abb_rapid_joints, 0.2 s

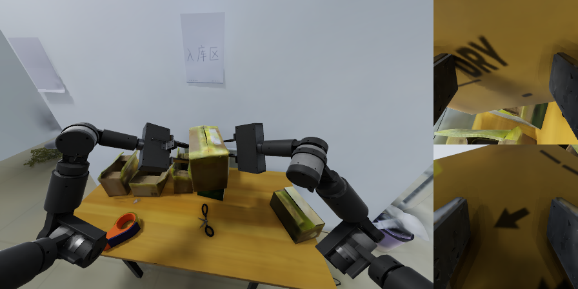R joints 157 -96 45 91 29 -75 -50, 615 -42 369, 67 60 -44, -50 -8 -87, 46. L joints -136 -92 113 -107 -45 90 45, 594 118 357, 41 -76 -50, -86 -13 -49, 57. Torso joints 490. Base. Head 0 32. Camera 143 1 680, 85 0 -53, 0 -100 0
T_ROB_R: MoveAbsJ [157.3,-96.4,45.2,90.5,28.8,-75.5,-50.3], vmax, fine, tool0;
T_ROB_R: g_MoveTo 46.4;
T_ROB_L: MoveAbsJ [-136.5,-92.4,112.6,-106.8,-45.3,90.0,44.8], vmax, fine, tool0;
T_ROB_L: g_MoveTo 57.3;
Set_torso [490.4];
Set_base [0.0,0.0,0.0];
Set_head [0.0,31.8];

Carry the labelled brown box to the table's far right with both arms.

T_ROB_R: g_MoveTo 47.2;
T_ROB_L: MoveAbsJ [-136.4,-92.4,112.6,-106.9,-45.3,90.0,44.7], vmax, fine, tool0;
T_ROB_L: g_MoveTo 56.2;
Set_base [6.6,-7.1,-1.0];
